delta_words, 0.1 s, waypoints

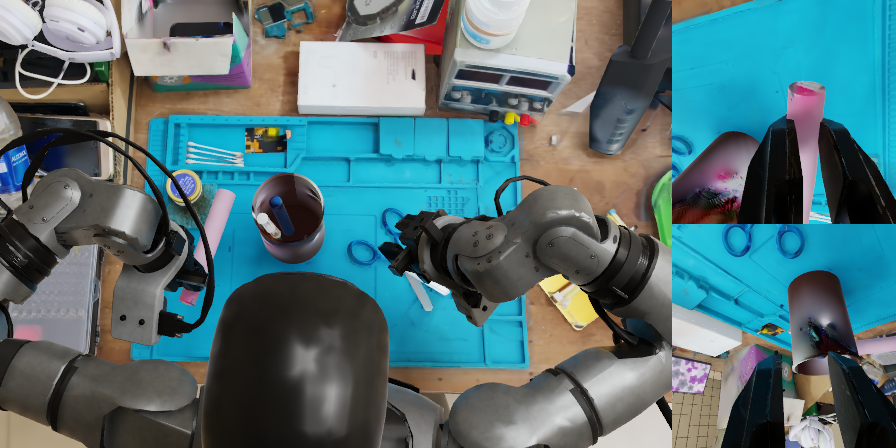R 59 805 199, -45 84 32, -64 -5 -76, 25. L -155 872 167, 19 97 -14, -95 22 23, 12. Camera 955, 0 97 26, 100 0 0

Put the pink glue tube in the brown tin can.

R right 0 tipaway 0 open 1 L right 19 up 41 away 20 tipnear 10 ccw 14 tipright 11 close 12
